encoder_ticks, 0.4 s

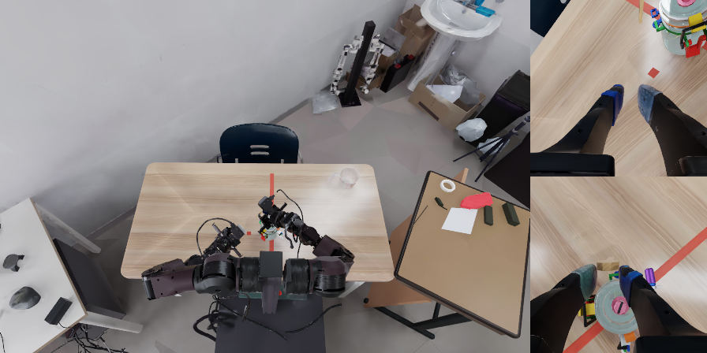R joints 30 24 -55 99 38 -4 -40, 315 46 173, 46 58 -68, 77 -64 -3, 20. L joints 6 -71 42 123 -21 17 18, 241 148 171, 72 -31 -62, -63 -67 -39, 13. Camera -195 22 1337, 51 1 -86, 2 -100 0
2389,2319,1427,3176,2479,2006,1592,20,2115,1241,2524,3445,1814,2246,2250,13

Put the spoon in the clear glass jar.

2541,2203,1357,3087,2447,1990,1352,0,2054,1242,2453,3481,1609,2248,2423,13
